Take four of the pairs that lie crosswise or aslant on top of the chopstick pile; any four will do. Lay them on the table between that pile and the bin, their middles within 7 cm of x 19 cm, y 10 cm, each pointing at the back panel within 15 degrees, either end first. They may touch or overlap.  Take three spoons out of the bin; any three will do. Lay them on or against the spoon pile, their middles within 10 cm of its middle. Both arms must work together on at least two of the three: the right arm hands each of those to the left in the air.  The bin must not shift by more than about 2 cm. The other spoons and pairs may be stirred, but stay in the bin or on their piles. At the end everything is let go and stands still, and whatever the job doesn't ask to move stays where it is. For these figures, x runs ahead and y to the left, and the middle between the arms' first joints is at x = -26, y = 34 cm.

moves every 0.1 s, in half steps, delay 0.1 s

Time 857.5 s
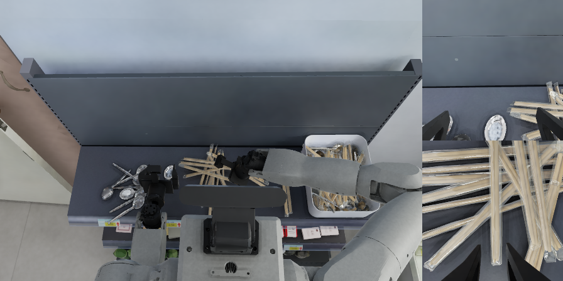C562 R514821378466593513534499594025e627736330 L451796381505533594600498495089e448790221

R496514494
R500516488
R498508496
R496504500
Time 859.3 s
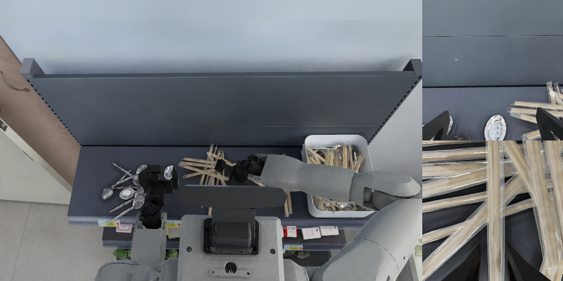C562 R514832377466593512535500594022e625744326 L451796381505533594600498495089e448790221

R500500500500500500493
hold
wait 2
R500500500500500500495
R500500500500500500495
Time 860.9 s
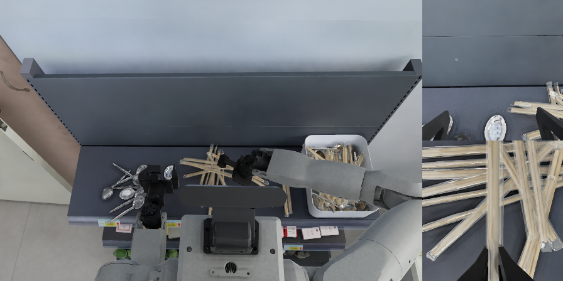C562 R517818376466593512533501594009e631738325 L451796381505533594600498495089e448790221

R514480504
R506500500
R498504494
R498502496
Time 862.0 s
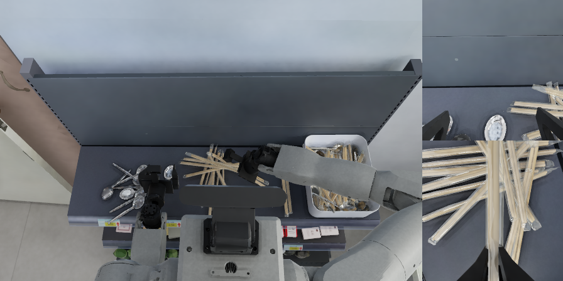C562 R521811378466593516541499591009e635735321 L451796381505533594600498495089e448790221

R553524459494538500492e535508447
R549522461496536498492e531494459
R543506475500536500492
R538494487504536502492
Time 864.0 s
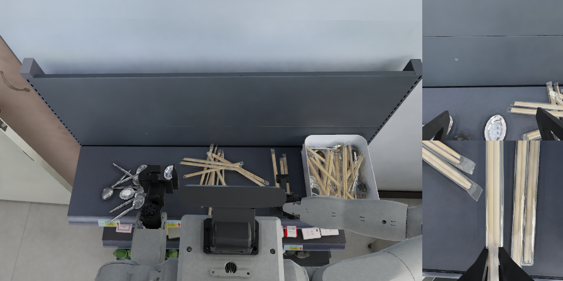C562 R558825354499593536600500501009e651731298 L451796381505533594600498495089e448790221

R512518500500502500492e501522472
R510516500e501528466
R512520496500504500492e501528464
R516526488
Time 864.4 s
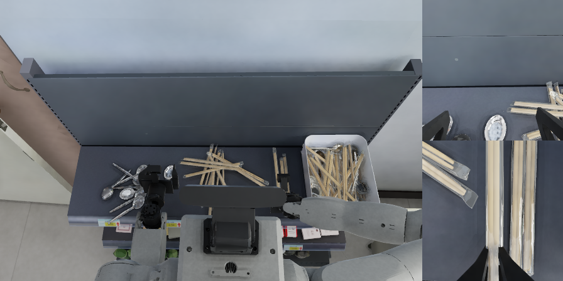C562 R559827355499593537600501500009e651734295 L451796381505533594600498495089e448790221

R514524486
R512514496
R510502506e502510484
R508498506e502508486
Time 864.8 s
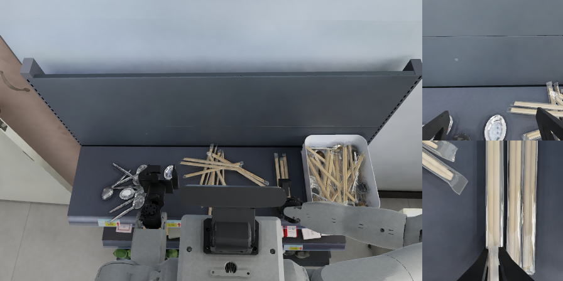C562 R560831353500593536600501499009e651736292 L451796381505533594600498495089e448790221

R506504496
R506508490
R504500500
R506500502
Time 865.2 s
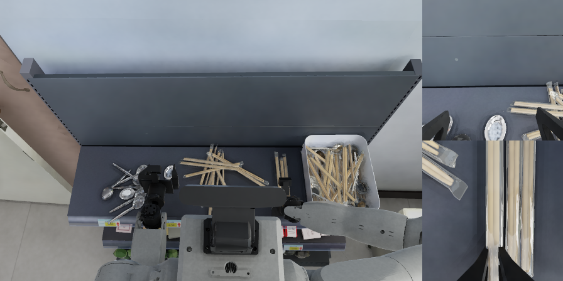C562 R561831353499593536600501499009e651737290 L451796381505533594600498495089e448790221

R504500504
R504498502
R502498502
hold
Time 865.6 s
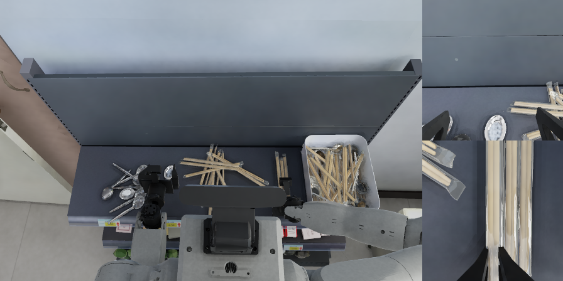C562 R561831353500593536600501499009e651737290 L451796381505533594600498495089e448790221

hold
hold
R498500500500502500514
R500500502500502500510
R498500500500500500507
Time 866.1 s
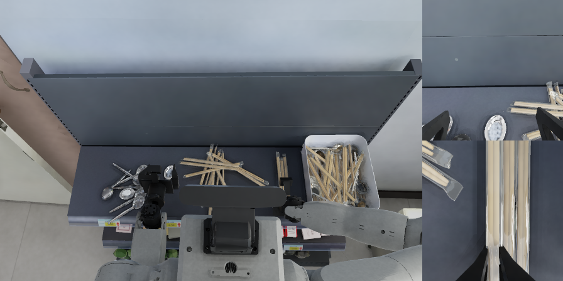C562 R562831353501593536600500498014e651737290 L451796381505533594600498495089e448790221

hold
hold
hold
R494456502
R488412504500498500500
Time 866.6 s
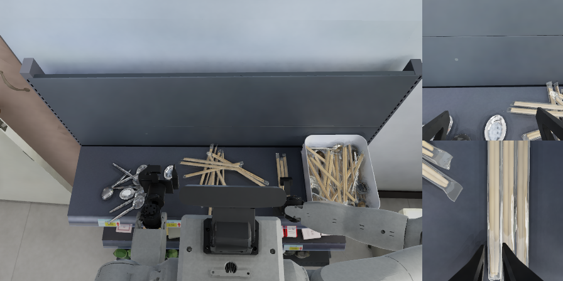C562 R562831353501593536600500498018e651736291 L451796381505533594600498495089e448790221

R465400525502486502508
R447394549504476500508e496438574
R441406551504472500505e489456568
R427428554504464500500e477484566
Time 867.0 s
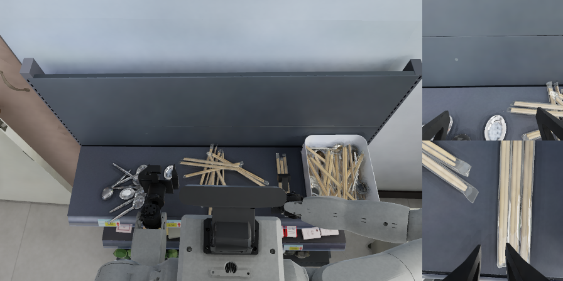C562 R559823355499594535600500503025e651731297 L451796381505533594600498495089e448790221

R413452556504460500500e467510561
R431478541502472502500
R445500527498476500500
R444506523498470498500e469534527
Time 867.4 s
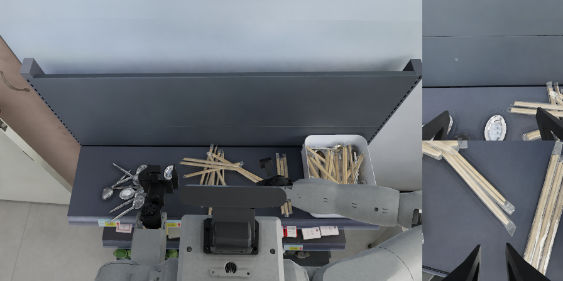C562 R544814364490593536597501525025e646731308 L451796381505533594600498495089e448790221

R453500529500476500500e472536517
R443496531500476502500
R438508519496470500500
R447500525500476500500
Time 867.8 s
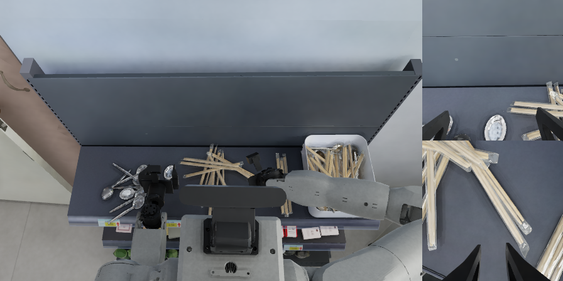C562 R535814369484593532591501542025e641735312 L451796381505533594600498495089e448790221

R447492537502476500500e465516537
R443490541502470500500e461514541
R453496535502478498500
R447500525500476498500
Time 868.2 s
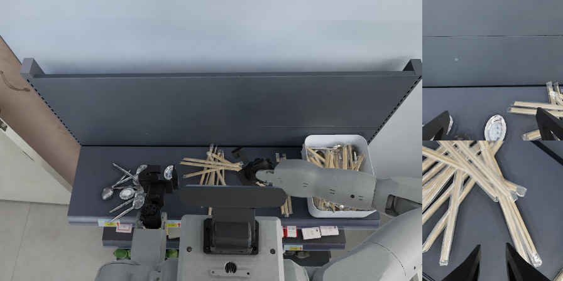C562 R524813377478593530582501558025e635738320 L451796381505533594600498495089e448790221

R439496531500470500500
R447492533502476500500
R449490539504476500500
R441492537502472500500
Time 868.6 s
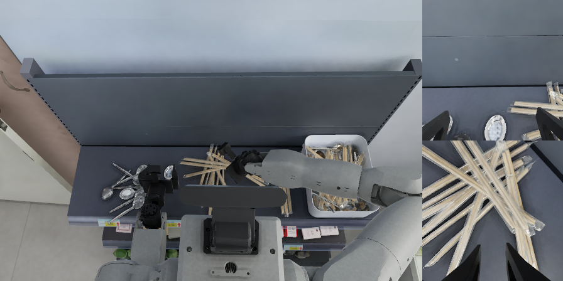C562 R513813382473593525570501572025e627738329 L451796381505533594600498495089e448790221

R453496533502478498500
R447492535502476498500
R441492535500470498500e445468559
R453494535502476498500
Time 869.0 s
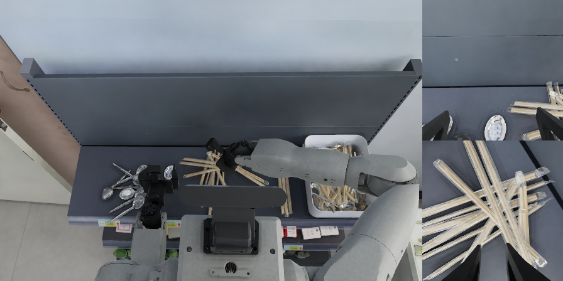C562 R503813387469593518555502583025e619735337 L451796381505533594600498495089e448790221

R445484543504476500500
R437486541502472500500
R453492539504478498500
R445496537504476500500e443490533
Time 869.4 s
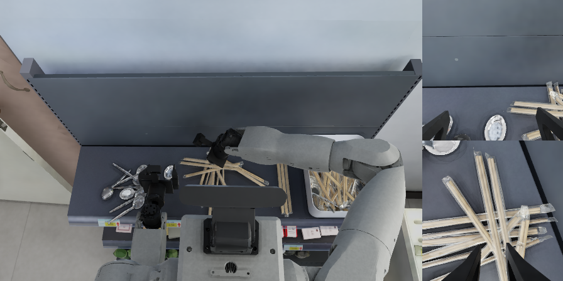C562 R494812394467593513540502592025e608729347 L451796381505533594600498495089e448790221

R441506531502472500500e439500529
R453516535502480498500
R468526515502488500500
R486534502
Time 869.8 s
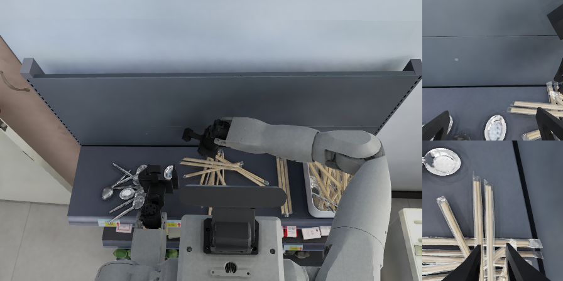C562 R484813401465593509525500597025e598728352 L451796381505533594600498495089e448790221

R494532502e492544486
R500532502e496550480
R504536492
R506534488496498498500
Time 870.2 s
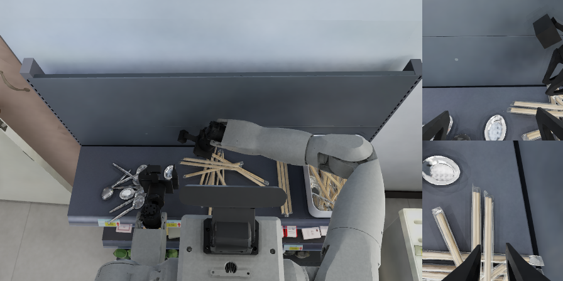C562 R481817401463593510522499597025e595733352 L451796381505533594600498495089e448790221

R502518500
R500514504e498528488
R498512504e498534484
R500516494
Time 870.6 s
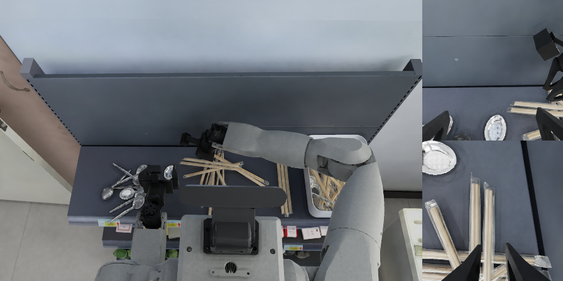C562 R482820402464593510522498598025e595736350 L451796381505533594600498495089e448790221

R506524488
R504516494
R502506500
Re500510494
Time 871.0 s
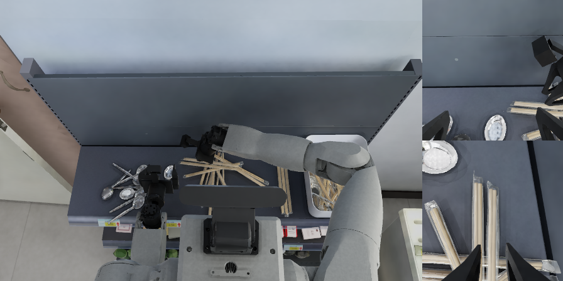C562 R482824401464593508522500598025e595740349 L451796381505533594600498495089e448790221

Re500510494
hold
R502504498
hold
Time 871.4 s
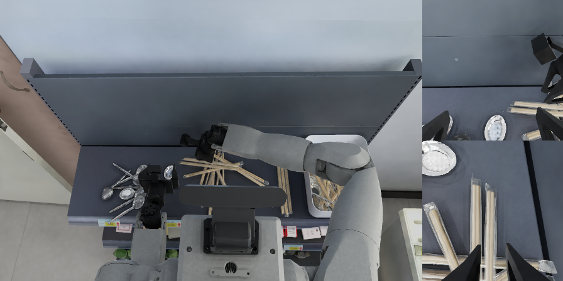C562 R482823401464593509522500598025e594740349 L451796381505533594600498495089e448790221

hold
hold
hold
hold
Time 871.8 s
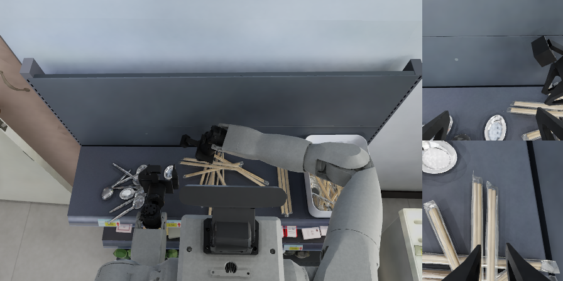C562 R482824401464593508522500598025e594741348 L451796381505533594600498495089e448790221

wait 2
R494514504500504500500
R490526508498506500500
R492532506
R490526498
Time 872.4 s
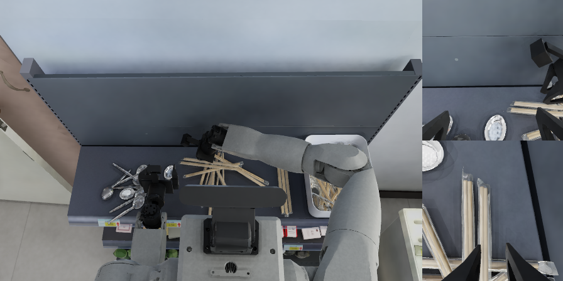C562 R483827403465593509525500597025e593742348 L451796381505533594600498495089e448790221

R492522498
R494522496e492524488
R496518498e494524488
R498520492
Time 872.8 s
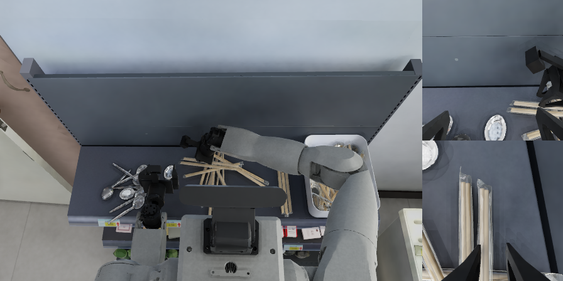C562 R481830403464593508524501597025e591745347 L451796381505533594600498495089e448790221

R500514494500500498487
R502512496500500498487
R504512498502500498493
R506512500
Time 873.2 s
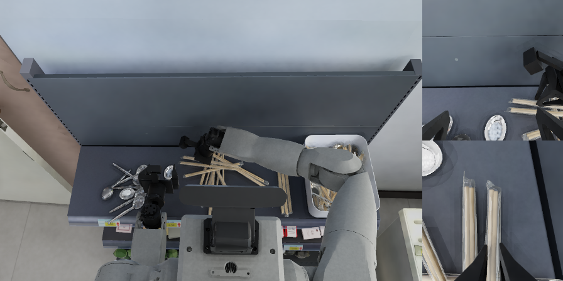C562 R480830402463593508524502597012e591746347 L451796381505533594600498495089e448790221

R506512500
R506512500
R506510500502500498495
R506510500502500498495
R506512500
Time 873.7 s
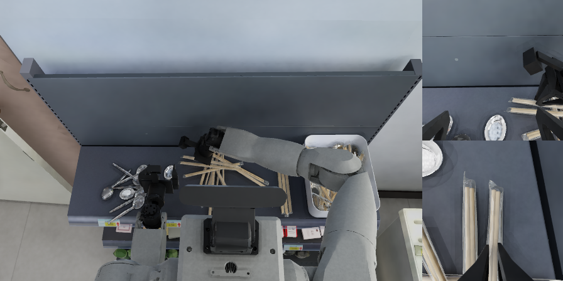C562 R480830402463593508524501597006e590746346 L451796381505533594600498495089e448790221

R506510500
R506510500
R506510500
R504492500500500498496
R506476500
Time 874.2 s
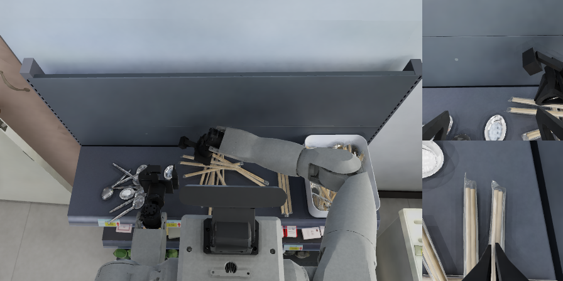C562 R480830402463593508524501597002e591746346 L451796381505533594600498495089e448790221

R516448496
R526426489
R538410489
R546406491
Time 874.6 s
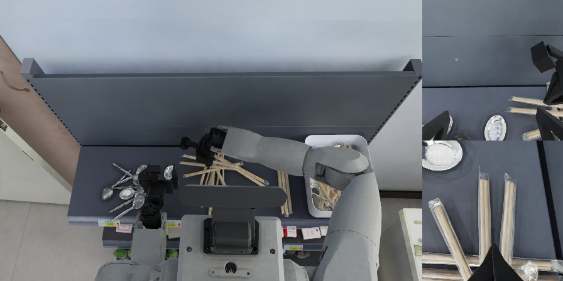C562 R483823398465594507523502597000e595744346 L451796381505533594600498495089e448790221

R530442495
R512476502
R502494506
R496498494
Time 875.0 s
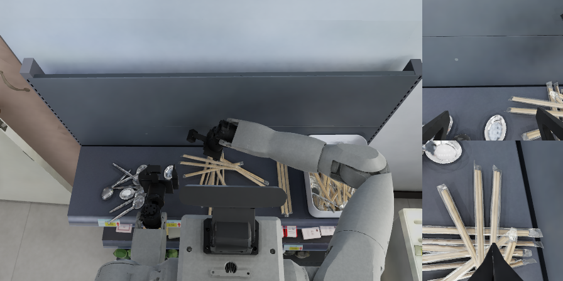C562 R490813400465593509525500597000e603739345 L451796381505533594600498495089e448790221

R494496494
R496496496
hold
hold
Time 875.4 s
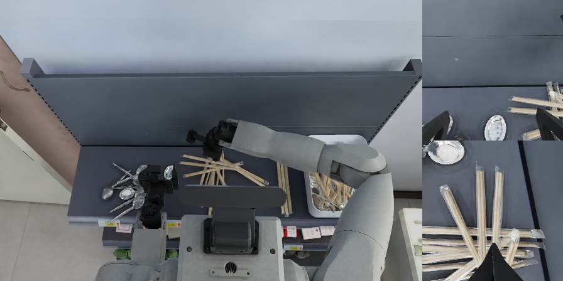C562 R489812399465593509525500597000e603739345 L451796381505533594600498495089e448790221

hold
R480512512502506500526
R464522521502510500526
R454528517500508502519
R462524507498506502500e462506513
R480522506e478494512
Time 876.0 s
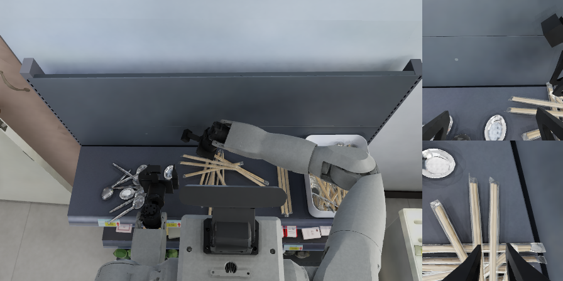C562 R483817401465593511530500596025e597742346 L451796381505533594600498495089e448790221

R496518510
R498512512
R500512508
R500514508
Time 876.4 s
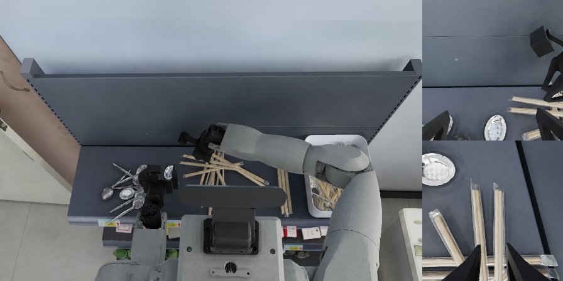C562 R481820401465593510531501595025e594743347 L451796381505533594600498495089e448790221

R502514506
R500516502
R498512500
R498510500e496494504
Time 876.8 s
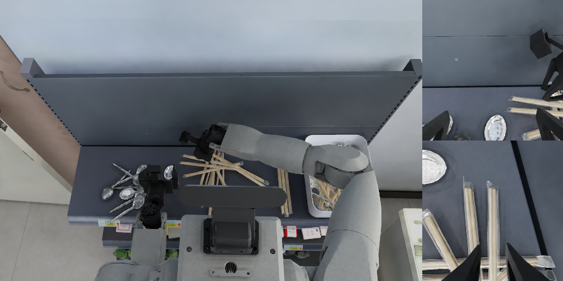C562 R482822403465593511531500595025e594743347 L451796381505533594600498495089e448790221

R498508502e496494506
R500504504
R498496510
R498494508
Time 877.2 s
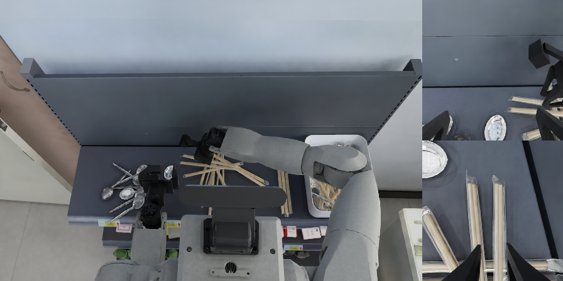C562 R482826401466594510531501595025e593743347 L451796381505533594600498495089e448790221

R498494506
R498494506
R498496506
R498496504
hold
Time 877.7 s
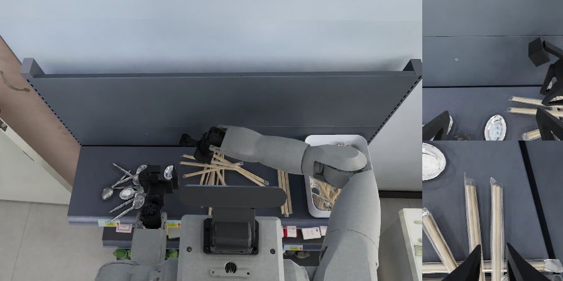C562 R481825402466593511531500595025e593743348 L451796381505533594600498495089e448790221

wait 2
R500514508506502498500
R500528514512502496500
R498532508508500496500
R498534494
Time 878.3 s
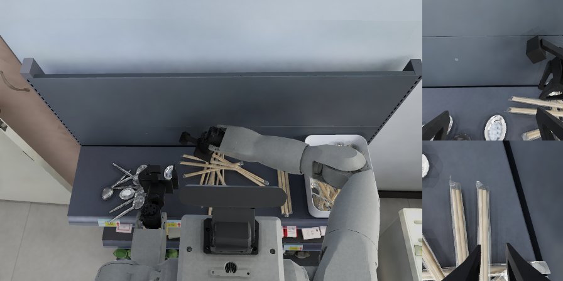C562 R481826406467593517532494595025e592744348 L451796381505533594600498495089e448790221

R500532492
R502530494
R502524496
R502524494e496520488
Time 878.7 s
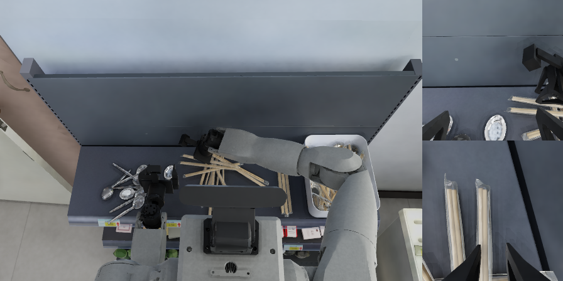C562 R481830406467593517532494595025e591745347 L451796381505533594600498495089e448790221

R506522492498500498487e498520488
R508524488498502498487
R510522490498500496493
R514520494
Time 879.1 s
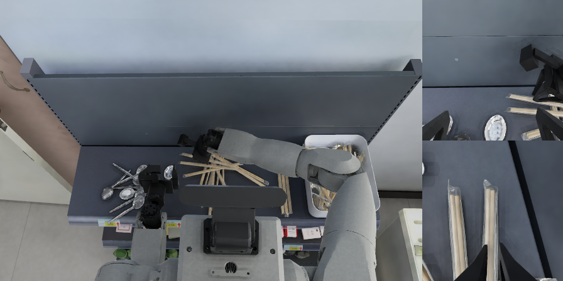C562 R479830405465592517531495595012e590747346 L451796381505533594600498495089e448790221

R514520494
R514520494
R514520494500502496495
R514520494500502496495
R514520494
R512520494
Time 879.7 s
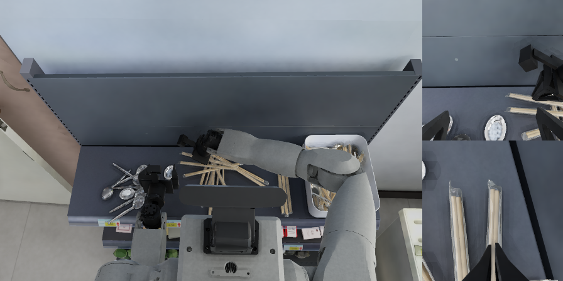C562 R479830405465592517531495595004e590747346 L451796381505533594600498495089e448790221

R512518494
R512518494
R512502494498500496496
R512484494
R524456490
R534436485
